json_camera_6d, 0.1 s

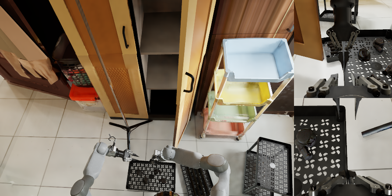R 20 505 1627, -45 45 77, 9 -84 54, 4. L -71 462 1580, 88 33 35, -9 83 -54, 26. Camera 1839, -9 -55 -83
{"right": {"position": [0.020, 0.505, 1.627], "rotation": [-0.887, -0.318, -0.337, 0.095, -0.837, 0.540], "gripper": 0.004}, "left": {"position": [-0.071, 0.462, 1.580], "rotation": [0.468, -0.446, -0.763, -0.094, 0.834, -0.544], "gripper": 0.026}}

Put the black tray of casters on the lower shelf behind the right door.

{"right": {"position": [0.020, 0.505, 1.627], "rotation": [-0.886, -0.319, -0.336, 0.096, -0.837, 0.539], "gripper": 0.000}, "left": {"position": [-0.070, 0.464, 1.581], "rotation": [0.467, -0.446, -0.763, -0.097, 0.832, -0.546], "gripper": 0.027}}
